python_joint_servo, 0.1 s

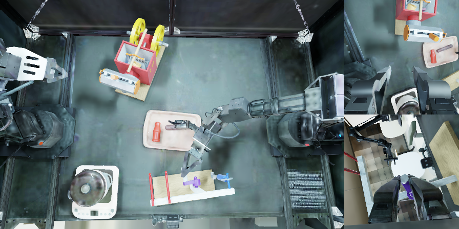R joints -6 15 38 109 63 -44, -151 -31 151, -79 58 -20, 5 -26 -96, 13. L joints 31 -41 19 -2 94 135, 100 301 336, 12 -29 -95, -27 -93 25, 33. Camera -122 33 850, 22 -4 -97, -1 -100 4
right.servo_j([-0.113, 0.255, 0.662, 1.902, 1.094, -0.767])
right.gripper.move(0.013)
left.servo_j([0.547, -0.724, 0.330, -0.037, 1.644, 2.349])
left.gripper.move(0.033)

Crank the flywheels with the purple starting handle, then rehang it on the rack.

right.servo_j([-0.126, 0.170, 0.709, 1.892, 1.101, -0.733])
right.gripper.move(0.000)
left.gripper.move(0.034)
